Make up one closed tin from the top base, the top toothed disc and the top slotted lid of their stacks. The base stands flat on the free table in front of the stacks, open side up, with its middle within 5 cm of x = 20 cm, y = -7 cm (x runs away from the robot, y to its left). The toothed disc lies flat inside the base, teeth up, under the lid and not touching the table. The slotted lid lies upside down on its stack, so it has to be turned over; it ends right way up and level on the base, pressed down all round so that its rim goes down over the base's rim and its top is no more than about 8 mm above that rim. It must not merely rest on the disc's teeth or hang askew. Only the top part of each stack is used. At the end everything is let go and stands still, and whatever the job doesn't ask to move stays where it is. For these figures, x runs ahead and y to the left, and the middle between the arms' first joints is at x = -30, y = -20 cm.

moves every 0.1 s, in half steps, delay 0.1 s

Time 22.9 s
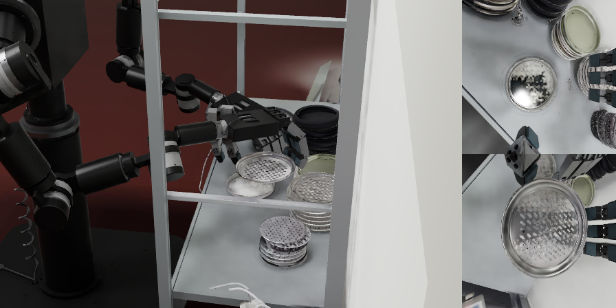C530 R516744665499600500403499526094e397739617 L504769712495600503599505487114e410741803

hold
hold
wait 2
L491462497499518492500
L481426497495534483500
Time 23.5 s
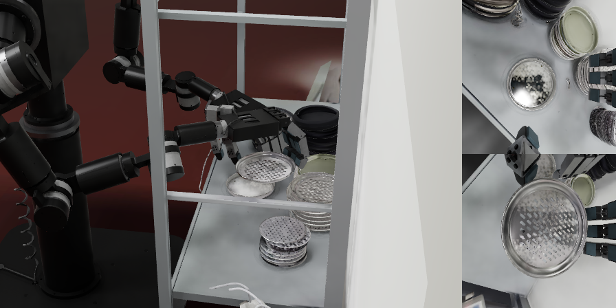C530 R516744665499600500403499526094e397739617 L503768713496600504599505484114e409741802

L476414500497540478500
L472420502497540478500
L472422504496538476500
L468424503496538476500e547494531
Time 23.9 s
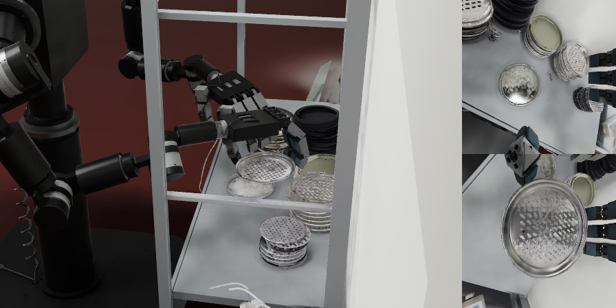C530 R516744665499600500403499526094e397739617 L498751713512599500590489458114e420741814

L468428503498538476500e548492521
L468430503498538476500
L470434501498538474500
L470438501498538474500
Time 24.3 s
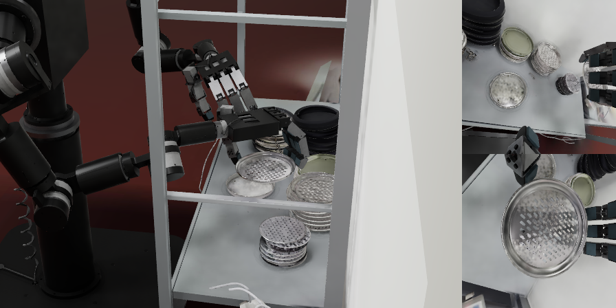C530 R516744665499600500403499526094e397739617 L491736713529596493571474435114e430739820

L472442500496538474500
L474446500496536474500
R488508526514494512500 L474450500496536474500
R478516554528488524500 L474452500496538474500
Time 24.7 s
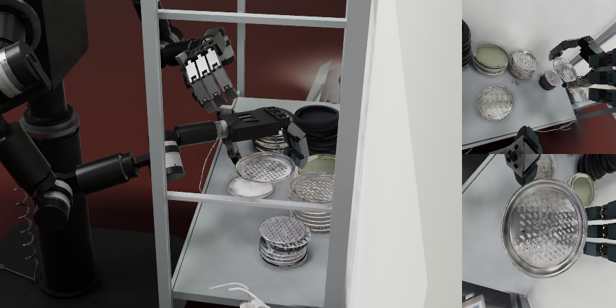C530 R516744665498600502403498526095e398738617 L485724713543588480544460420114e442735821

R473514563533488527500 L474454504496538474500
R473510561533488527500 L475456506496536472500
R472506557533488527500 L486476504498520484500
R470500555533490529500 L498492500499506496500
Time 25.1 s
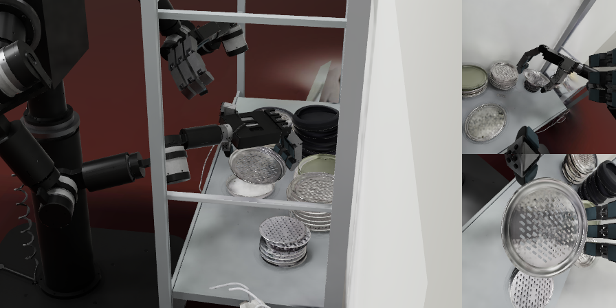C530 R510747678478595523404474514095e400737620 L480715713552578466515452413114e452730819

R472496553533490529500
R471494551533490529500
R473486547533492529500
R472484543531492528500
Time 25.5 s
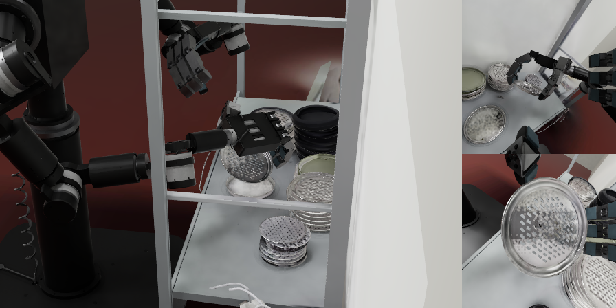C530 R504746689456579542412452498095e403735624 L480715713552578465513452413114e453730819

R475482538531492528500e513494504
R477480536533492529500e514494502
R480476529533492529500
R480474527533494531500
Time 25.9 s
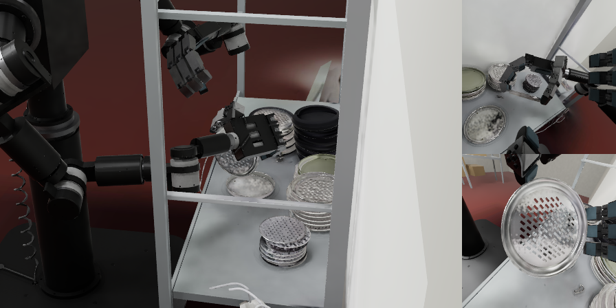C530 R499743696440559554423438483095e405734626 L480715713552578465513452413114e453730819

R483472523531494530500
R487472518531494530500
R492470513533496529500
R494470511533496529500
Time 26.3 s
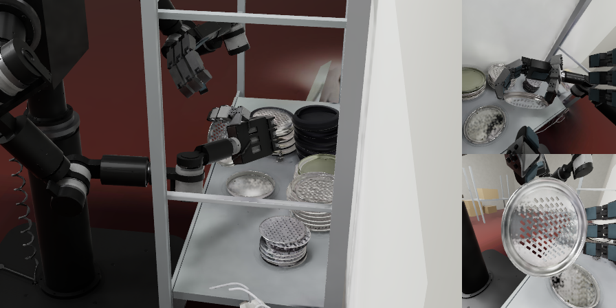C530 R495736701426526563442429461095e407732628 L480715713552578465513452413114e453730819

R497468505533496531500
R500468502531496532500
R506472497531498530500
R509472493533498529500
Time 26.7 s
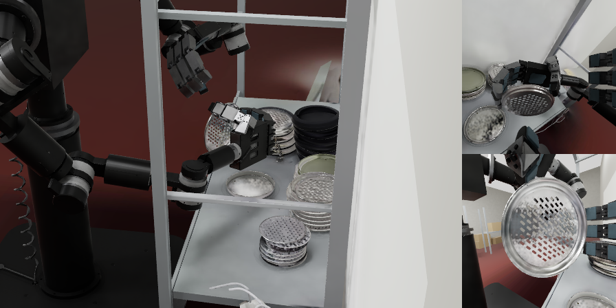C530 R495730702423493563460429443095e410730629 L480715713552578465513452413114e453730819

R512474488533498529500
R516476483533498531500
R519478479533500531500
R522480474531500530500
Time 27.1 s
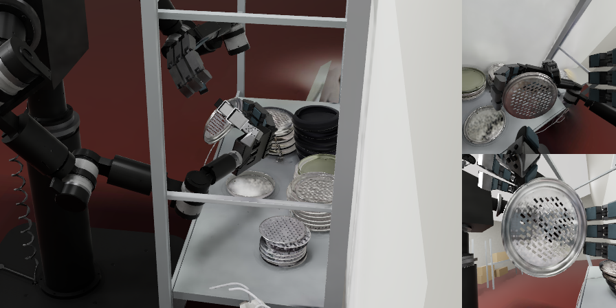C530 R497725700426464557474436428095e412729630 L480715713552578465513452413114e453730819

R526484470531500530500e516496485
R529486467533500529500
R533490463533502529500
R534490458533502529500
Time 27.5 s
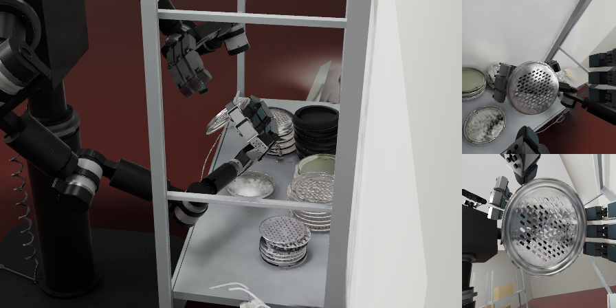C530 R503722693440433544488453412095e415728628 L480715713552578465513452413114e453730819

R518496475519500515500
R505498493505500503500
hold
hold
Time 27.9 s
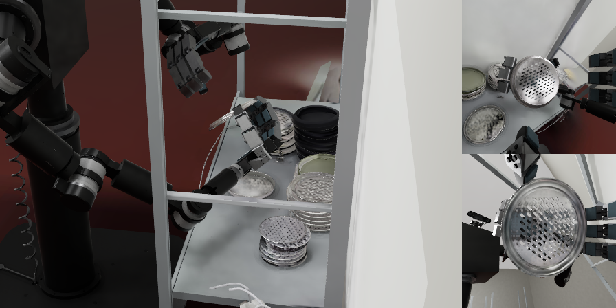C530 R507721689447423536492462408095e417727627 L480715713552578465513452413114e453730819

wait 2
L509520480
L521540462
L522544456
L522542458
L519536467
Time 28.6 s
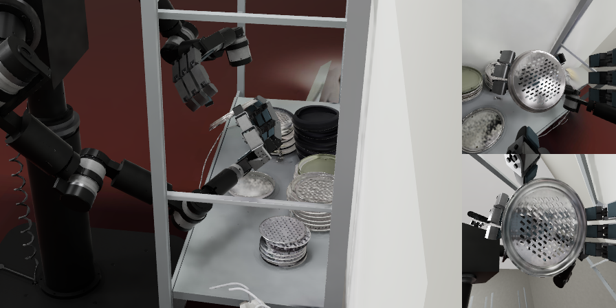C530 R507721689447423536492463408095e417727627 L484722708553578465513452413114e453730814

L519532477
L517528481
L516526483
L509514491
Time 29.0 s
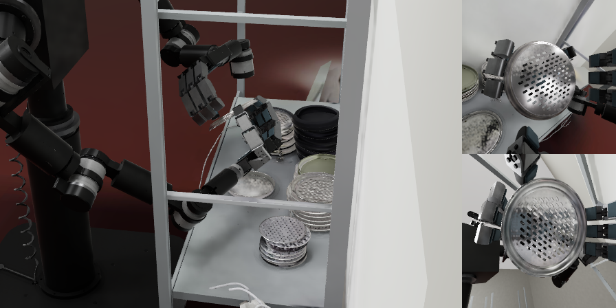C530 R507721689447423536492463408095e417727627 L489730702552578465513452413114e453729808

L502504498
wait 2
L500502500
L502502498
L502502498
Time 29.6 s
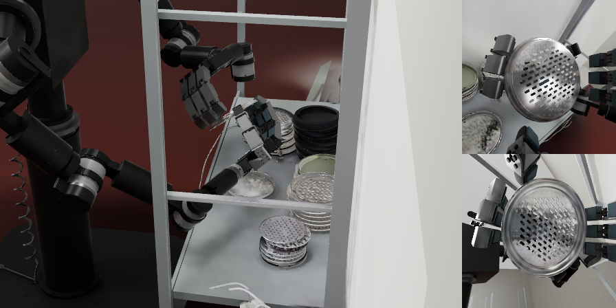C530 R507721689447423536492463408095e417727627 L489731701552578466513453413114e453729807

L502504498
L504504497
L504504497
L502502498
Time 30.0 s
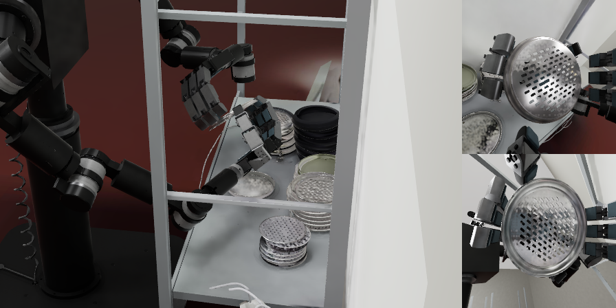C530 R507721689447423536492463408095e417727627 L490732700552578466513453413114e454729807

L501502496
L501504496
L502504498
L504502497
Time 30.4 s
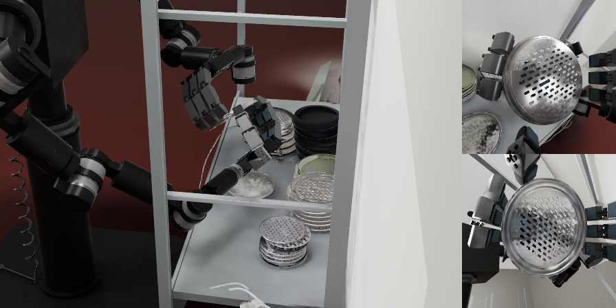C530 R507721689447423536492463408095e417727627 L490732700552578465513453413114e454729806

hold
L502502498
L502504498
L502504498
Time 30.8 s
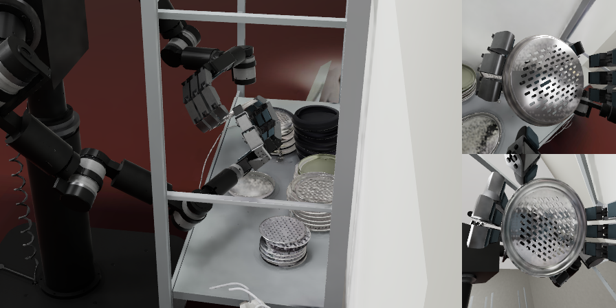C530 R507721689447423536492463408095e417727627 L491733699552578465513452413114e454728806

L502502498
L504502497
L504502497
L504504497
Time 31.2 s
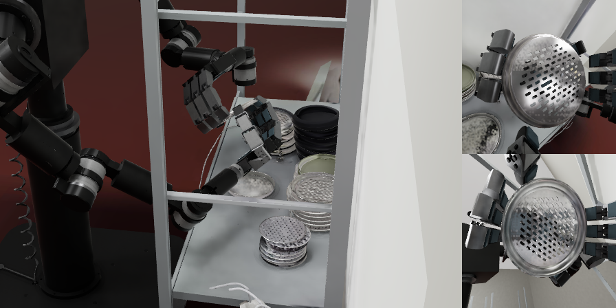C530 R507721689447423536492463408095e417727627 L491733699552578465513453413114e454728805

L502504498
L502502498
L504502499
L502502500
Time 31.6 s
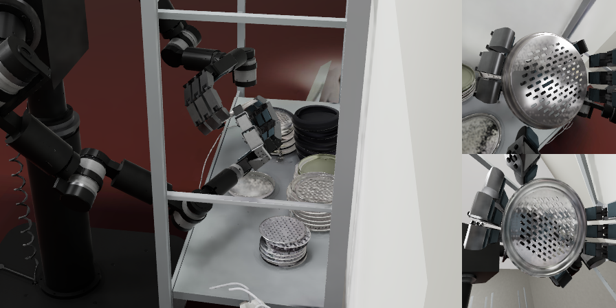C530 R507721689447423536492463408095e417727627 L492734698552578466513453413114e454728804

hold
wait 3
L502500498
L503502495
L501500496
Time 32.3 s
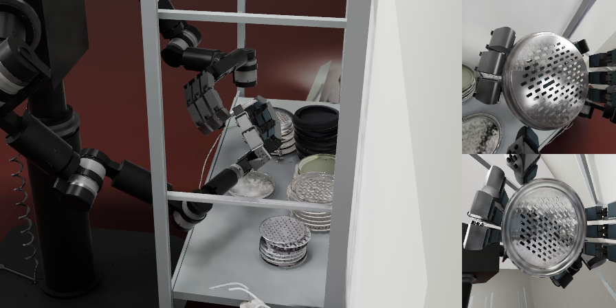C530 R507721689447423536492463408095e417727627 L492735698552578466513453413114e455728804

hold
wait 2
L500500500500500500482
L500500500500498500482
hold
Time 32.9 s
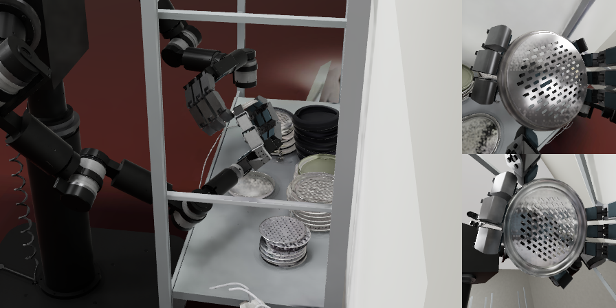C530 R507721689447423536492462408095e417727627 L492735698552578465513453413099e455728804

hold
hold
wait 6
L500500500500500500518
L500500500500500500518
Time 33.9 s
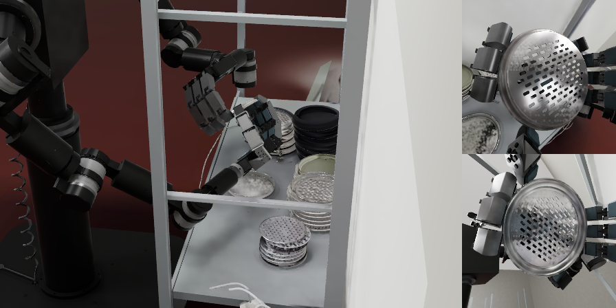C530 R507720689447423535492463407095e417727627 L492735697552578466514453413103e454728803

L500500500500502500506
hold
hold
hold
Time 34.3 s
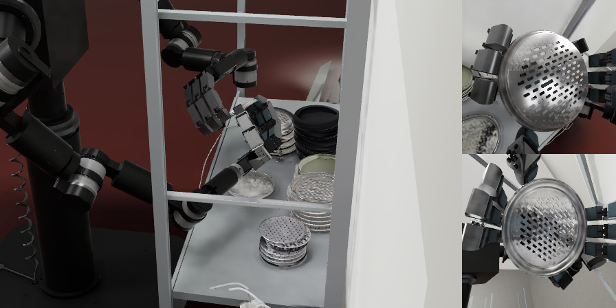C530 R507720689447423535492463407095e417727627 L492734697552578465513452413114e455728803

L507498503
L511496506
L507496505
hold
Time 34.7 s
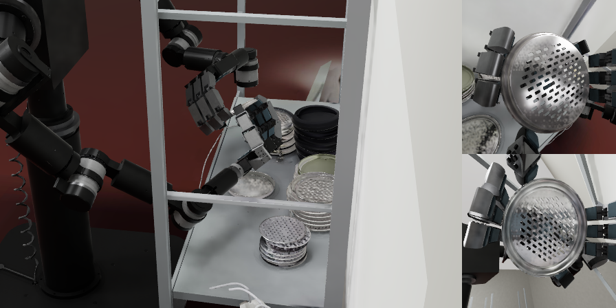C530 R507720689447423535492463407095e417727627 L493734698552578465513452413114e455727803

hold
hold
L505500503
L509498507
L507498505
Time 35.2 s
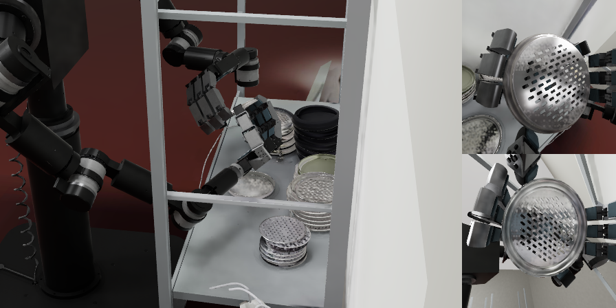C530 R507720689447423535492463407095e417727627 L493734698552578465513452413114e456727804

hold
hold
hold
L500500502506506497500
L503502504509512493500
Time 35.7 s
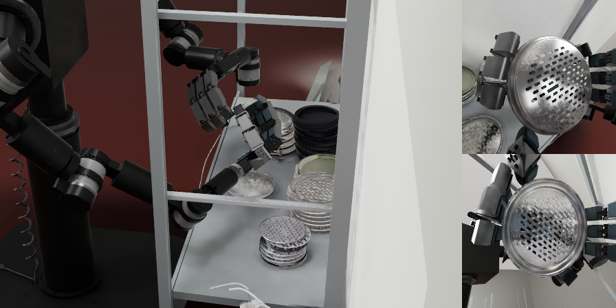C530 R507720689447423535492463407095e417727627 L494734699552578465512453413114e457726804

L505498503511516490500
L505498505511516492500
L505496503505510495500
hold
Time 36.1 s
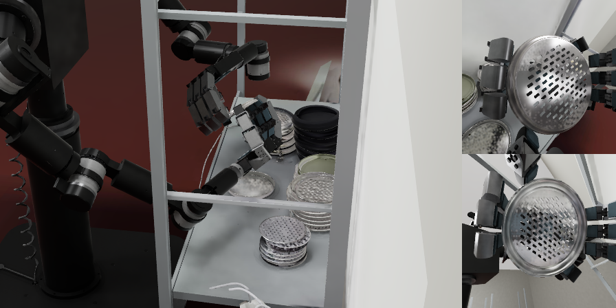C530 R507720689447423535492463407095e417727627 L495734700553578465501459409114e463721802

hold
hold
hold
L497500496500500500479
L497500494500500500479
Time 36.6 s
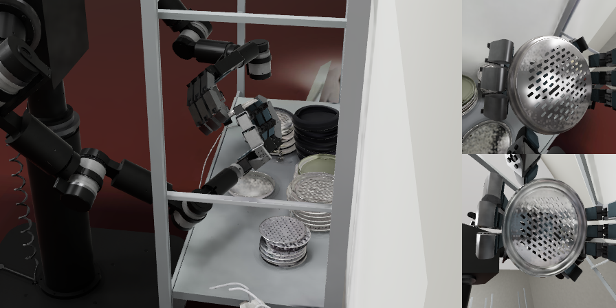C530 R507720689447423535492463407095e417727627 L495734700553578465500459409114e464720801

L497502496
hold
hold
hold
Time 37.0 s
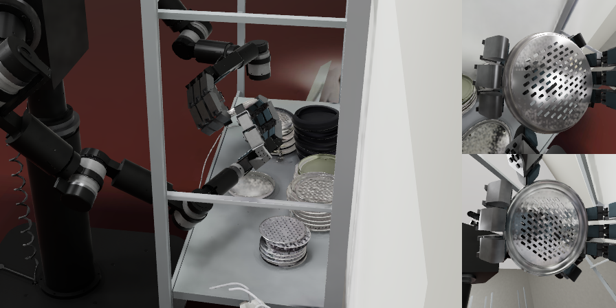C530 R507720689447423536492463408095e417727627 L494734700552578465499460409095e464720801

hold
R500500500500500500522
R500500500500500500521
R500500500500500500506
hold
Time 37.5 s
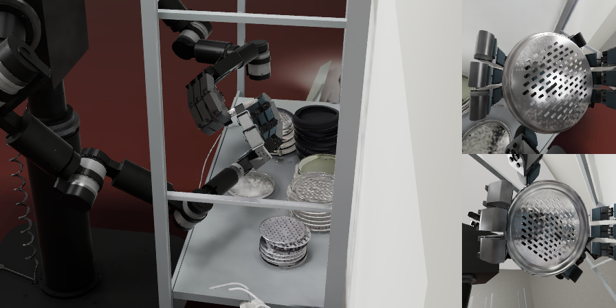C530 R507720688447423535492463407114e417727627 L495734700553578465499459409095e464720801

hold
hold
R506498497
R509494495
R505496495
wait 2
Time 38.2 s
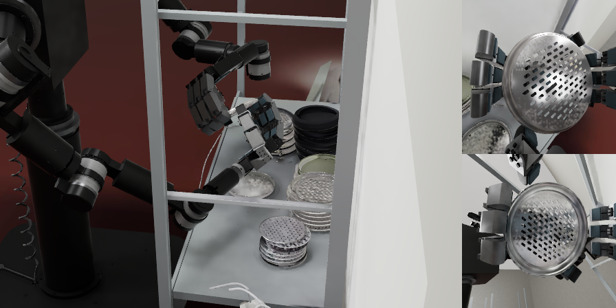C530 R508720688447423535493463407114e418727626 L495734700553578465499459409095e464720801

hold
R501502496 L498498500
R503504493 L498496500
R507508491 L496494503
R509510491 L495492505
